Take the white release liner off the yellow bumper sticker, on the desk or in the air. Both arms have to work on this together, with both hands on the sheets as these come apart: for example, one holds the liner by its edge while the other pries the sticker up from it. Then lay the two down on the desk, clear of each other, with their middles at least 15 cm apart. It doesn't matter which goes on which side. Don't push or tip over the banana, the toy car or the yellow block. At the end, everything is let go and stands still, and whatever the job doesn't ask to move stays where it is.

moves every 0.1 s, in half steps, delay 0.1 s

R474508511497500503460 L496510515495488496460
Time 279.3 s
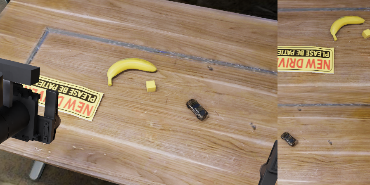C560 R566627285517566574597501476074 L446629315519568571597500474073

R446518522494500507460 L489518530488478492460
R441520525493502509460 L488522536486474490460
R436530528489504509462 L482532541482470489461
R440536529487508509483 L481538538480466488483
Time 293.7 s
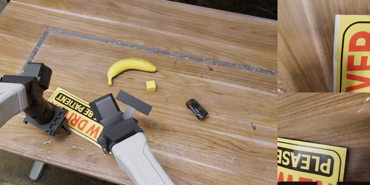C560 R477683320491589545588529462000 L445685328506600508548491587000

R501516498 L497516497
R501516496 L499516498
R501516496 L499516498
R501516496 L499516498
R501516496 L499516498497500503517
R503516497 L497514497497500503517
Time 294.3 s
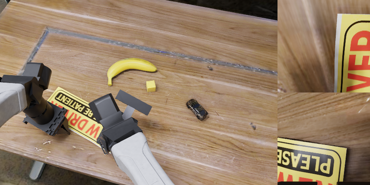C560 R477683320491589546588529462000 L445685328506600508548490587001

R501516496 L497516495497500503516
R503518490494496498500 L492518483492500508500
R503516490494496498500 L490518483492500508500
R503516490494496498500 L490518483492500508500
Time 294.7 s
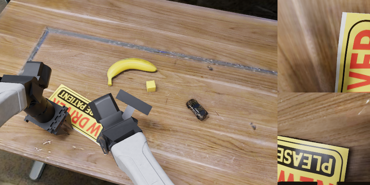C560 R477683321491588547587529461000 L446685330508599510548487587017

R503516490494496498500 L490518483492500508500
R503516490494496498500 L490518483492500508500
R503516490494496498500 L490522483484500512500
R503516490494496498500 L488528482477500516500
R503516490494496498500 L486532482472500519500
R501516490494496498500 L484536483471500523500
R503516490494496498500 L482540483472500527500
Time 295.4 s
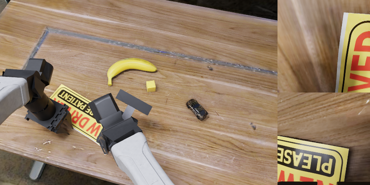C560 R477683321491588547587529461000 L446685330507600503548494588017

R503516490494496498500 L480544482471502529500
R503516490494496498500 L480546482478500527500
R503516490494496498500 L482546483483500522500
R501516490494496498500 L482546483488498520500
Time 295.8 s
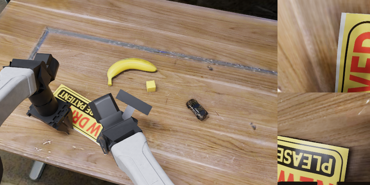C560 R477683321491588547587529461000 L446685330502600494549504587017

R503516490494496498500 L482546483490498520500
R503516490494496498500 L482546483490498520500
R503516490494496498500 L482546483490498520500
R503516490494496498500 L482546483490500520500
R503516490494496498500 L482546483490500520500
R502486494498498499500 L479556480488500520500
R500456500500500500500 L476564475486500521500
R500452500 L474566474484500520500
R500432500 L471574469483500522500
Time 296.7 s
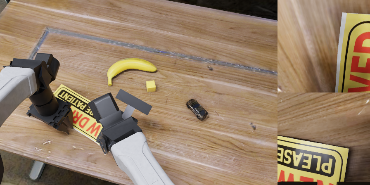C560 R477683321492588546587529461000 L446685330502600494549505587017

R501414498 L468584466481500522500
R501426498 L465592461479502523500
R501442496 L462602456477502525500
R511468482498502499500 L462602456477502525500
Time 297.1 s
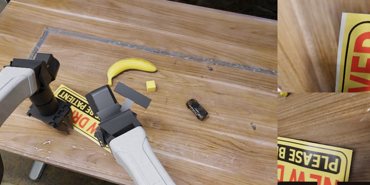C560 R476676322492588546587529461000 L446685330502600494549505587017

R518480474497504497500 L462600458477502525500
R520484472497506497500 L464600459477502525500
R520476472499506498500 L464600459477502525500
R513458483504506501500 L464600457477502525500
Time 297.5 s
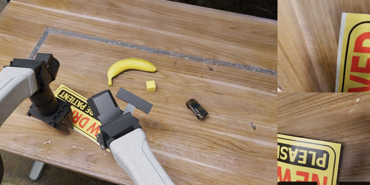C560 R479682318496591541588523458000 L446685330502600494549505587017

R506444493509504505500 L462600456477502525500
R505438495509504505500 L462600456477502525500
R505442495509504505500 L462600456477502525500
R505442495509504505500 L464600459477502525500
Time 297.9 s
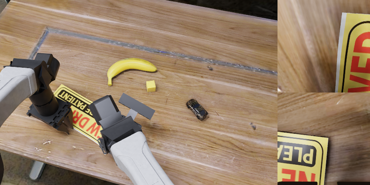C560 R481684316499592539587520456000 L446685330502600493549505587017

R508446492510504503500 L464600459477502525500
R505444495509502505500 L464600457477502525500
R502442499509502505500 L464600457477502525500
R499442502509500505500 L464600457477502525500
